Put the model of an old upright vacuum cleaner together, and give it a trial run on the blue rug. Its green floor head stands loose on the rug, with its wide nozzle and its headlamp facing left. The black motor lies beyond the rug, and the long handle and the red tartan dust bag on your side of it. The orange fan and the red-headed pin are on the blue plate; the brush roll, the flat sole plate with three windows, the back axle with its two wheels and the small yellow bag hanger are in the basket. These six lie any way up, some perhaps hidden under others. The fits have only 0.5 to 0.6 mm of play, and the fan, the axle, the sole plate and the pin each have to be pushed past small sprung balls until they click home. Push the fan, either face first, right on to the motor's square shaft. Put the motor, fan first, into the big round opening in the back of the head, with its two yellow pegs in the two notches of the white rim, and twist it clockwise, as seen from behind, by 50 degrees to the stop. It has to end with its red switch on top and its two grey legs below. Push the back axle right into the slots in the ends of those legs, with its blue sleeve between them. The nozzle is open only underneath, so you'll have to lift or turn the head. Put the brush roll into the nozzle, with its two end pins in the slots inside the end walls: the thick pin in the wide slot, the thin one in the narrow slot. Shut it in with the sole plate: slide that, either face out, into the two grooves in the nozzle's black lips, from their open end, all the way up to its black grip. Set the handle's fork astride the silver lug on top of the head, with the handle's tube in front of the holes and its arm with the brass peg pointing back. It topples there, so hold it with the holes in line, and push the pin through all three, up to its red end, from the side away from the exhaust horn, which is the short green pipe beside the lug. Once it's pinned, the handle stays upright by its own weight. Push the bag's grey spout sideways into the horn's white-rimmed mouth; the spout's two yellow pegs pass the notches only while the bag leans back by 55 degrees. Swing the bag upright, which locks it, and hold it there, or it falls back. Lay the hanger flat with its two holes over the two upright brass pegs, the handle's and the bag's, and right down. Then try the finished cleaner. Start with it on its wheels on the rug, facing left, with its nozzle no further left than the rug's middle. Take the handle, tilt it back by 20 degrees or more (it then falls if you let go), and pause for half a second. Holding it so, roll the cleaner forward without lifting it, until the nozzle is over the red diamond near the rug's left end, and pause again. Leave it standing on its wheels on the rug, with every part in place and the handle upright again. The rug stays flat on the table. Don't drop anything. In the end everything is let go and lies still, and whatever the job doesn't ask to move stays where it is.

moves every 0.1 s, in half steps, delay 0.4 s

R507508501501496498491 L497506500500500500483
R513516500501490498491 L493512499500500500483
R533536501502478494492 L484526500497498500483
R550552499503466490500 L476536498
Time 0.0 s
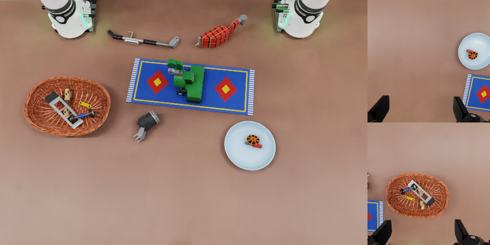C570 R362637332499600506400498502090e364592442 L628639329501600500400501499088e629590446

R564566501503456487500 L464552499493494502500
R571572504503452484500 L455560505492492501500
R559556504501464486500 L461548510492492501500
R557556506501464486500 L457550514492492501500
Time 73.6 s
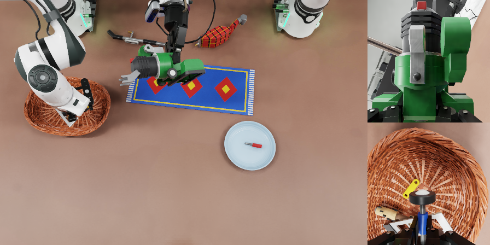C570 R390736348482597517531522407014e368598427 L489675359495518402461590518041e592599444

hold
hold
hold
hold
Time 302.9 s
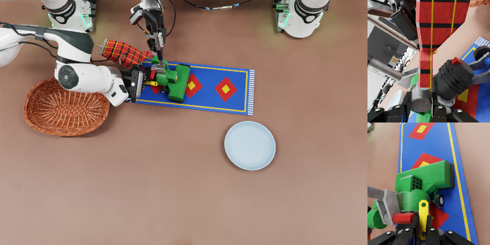C570 R462735376553577535483550415014e319658397 L470732405512524404445582513031e553641453

hold
hold
hold
hold
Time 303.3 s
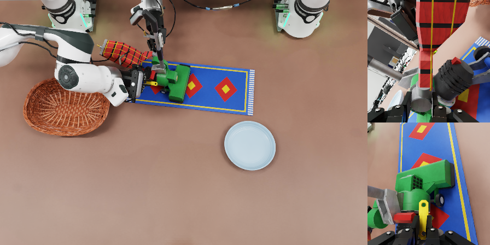C570 R462735376553577535483550415014e319658397 L470732404512524404445582513031e553641453

L499498502499498504490
L499498502501498508490
L499500502503500518490
L499500502504500527490
L499500502507500536490
L503500503509500543490
R505500504 L507500501511502547490
R505500504 L512500502512502549490
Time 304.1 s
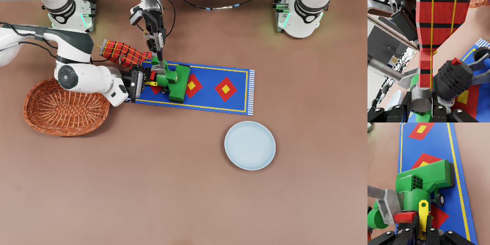C570 R462735376554577535483550415014e319658397 L469732404511524404442581513031e553641453

R504498501 L512500502514504550490
R503494497 L513500503514504550490
R496484486502502501490 L513500503514504550490
R492474475500504500490 L512500502511504550490
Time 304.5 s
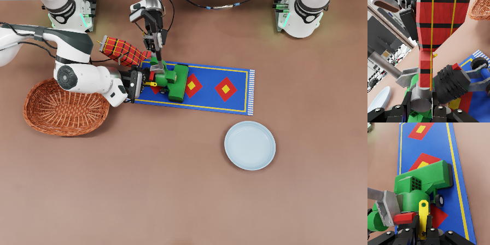C570 R461735375554577535483550415014e319658397 L468732404507528404428568515031e554638452

R487452469495506503490 L512500502511504550490
R481434464488508508490 L513500503509504549490
R477418465481510513490 L513500506510504542490
R476412473476512517490 L515500507508504535490
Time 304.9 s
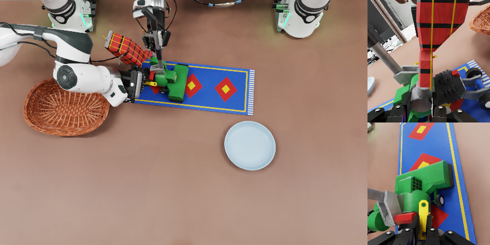C570 R461733375553577535483550415014e319658397 L468732404500535406414548518031e558632449

R474414481472512521490 L516500508506504531490
R473418489473512524490e509374546 L516500508506504528490
R472420487471512526490 L516500508505504525490
R471420484469514526490 L516498508505504522490
